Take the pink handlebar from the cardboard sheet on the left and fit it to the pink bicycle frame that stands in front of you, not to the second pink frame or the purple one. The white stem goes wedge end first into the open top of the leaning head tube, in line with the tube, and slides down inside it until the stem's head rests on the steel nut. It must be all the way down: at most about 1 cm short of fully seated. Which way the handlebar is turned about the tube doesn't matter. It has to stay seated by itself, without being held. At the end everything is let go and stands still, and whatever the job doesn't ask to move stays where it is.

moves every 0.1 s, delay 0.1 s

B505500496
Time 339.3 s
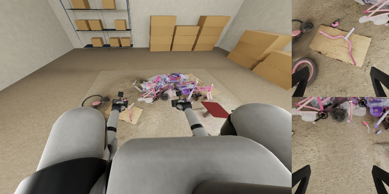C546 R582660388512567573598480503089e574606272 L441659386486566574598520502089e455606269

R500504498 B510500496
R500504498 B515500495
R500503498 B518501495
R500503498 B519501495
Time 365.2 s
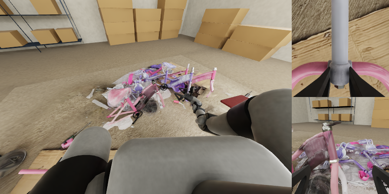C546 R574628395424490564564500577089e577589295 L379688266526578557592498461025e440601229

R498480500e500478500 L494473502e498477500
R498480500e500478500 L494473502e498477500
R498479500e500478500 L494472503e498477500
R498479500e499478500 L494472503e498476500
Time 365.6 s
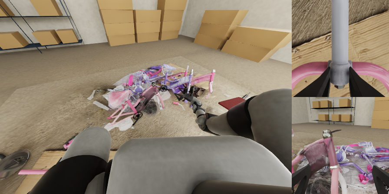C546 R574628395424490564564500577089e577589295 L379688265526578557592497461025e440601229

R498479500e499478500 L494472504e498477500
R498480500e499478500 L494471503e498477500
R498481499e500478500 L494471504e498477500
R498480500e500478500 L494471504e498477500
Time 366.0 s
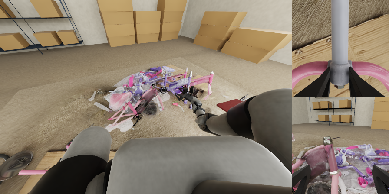C546 R574628395424490564564500577089e577589295 L379688266526578557592498461025e440601229

R498479500e499478500 L495473502e497477500
R498479500e499478500 L495473502e497477500
R498480500e499478500 L495473502e498477500
R498480500e499478500 L494472503e498477500
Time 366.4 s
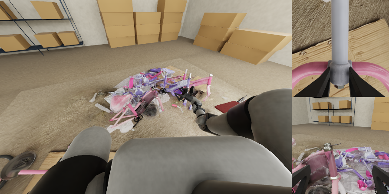C546 R574628395424490564564500577089e577589295 L379688265526578557592497461025e440601229

R498480500e499478500 L494472503e497477500
R497487499e499485500 L494479503e497483500
R497494499e500492500 L494486503e497490500
R496499500e500496501 L494491503e497495500
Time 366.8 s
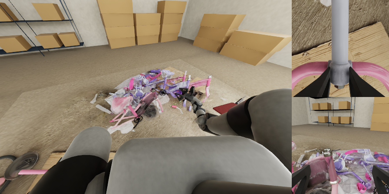C546 R574628395424490564564500576089e577589295 L379688266526578557592497461025e440601229

R496501500e499498501 L494492503e498498500
R498501500e499500501 L494492504e499499500
R498501500 L493492504
L496494503
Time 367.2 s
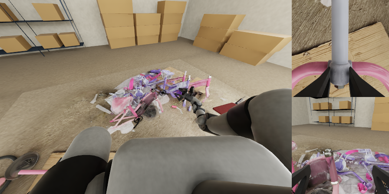C546 R574629394423490564564500577089e577589295 L378687266526578557592498461025e439601229

L498496502
L498497502
L499498501
hold
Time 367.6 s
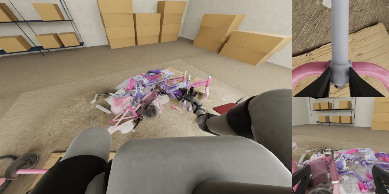C546 R574629394423490564564501577089e577589295 L378687266525578557592499461025e439601229

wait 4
L498493504501502501490
L497488507502503503490
L494473517504506508490
L495466521505508511490
L496459524506510514490
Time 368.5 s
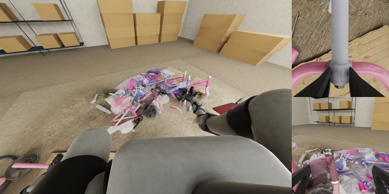C546 R573629394423490564564501577089e577589295 L374678272521577560589510456025e441601227

L496456525506511515490
L496453529506511515490
L497453532506511515490
L501454534506511515490
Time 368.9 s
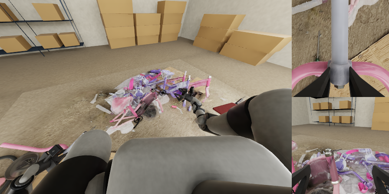C546 R573629394423490564564501577089e577589295 L371660284514575565577532446025e445602223

L503455534506510514490
L506456537506509513490
L509456540505509513490
L513456545505509513490e502504512
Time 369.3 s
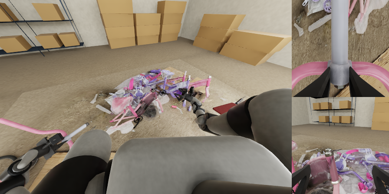C546 R573629394423490564564501577089e577589295 L373643298510573567561549437025e445602224

L514456546505508512490e501503513
L518458546504508510490
L522460546503508509490
L525462548502508509490
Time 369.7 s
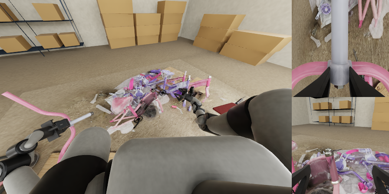C546 R573629394423490564564501577089e577589295 L379626316507571570544561434025e445603228

L526460549502508510490
L527460549502509510490
L527460550503509510490
L528461549503508510490
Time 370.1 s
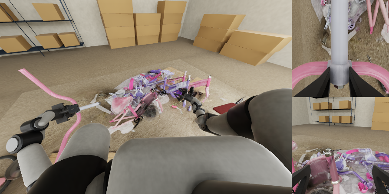C546 R573629394423490564564501577089e577589295 L390611337506571571526567431025e441602235

L529461549503508510490
L530462548503508510490e479486522
L531463547503508511490e478484523
L533465545503508512490
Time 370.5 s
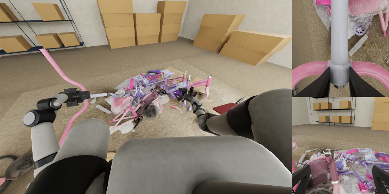C546 R573629394423490564564501577089e577589295 L400601353506571571512570429025e435599243

L535468545504507512490
L538472543505508512490
L539475541505508513490
L542480539505507514490
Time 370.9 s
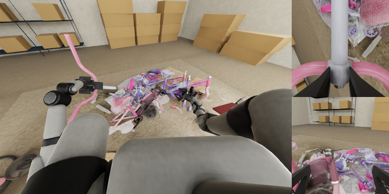C546 R573629394423490564564501577089e577589295 L415594370504571571492571430025e429594252

L544482537506507514490
L548486535507508514490
L548489534507508515490
L551491533507508515490
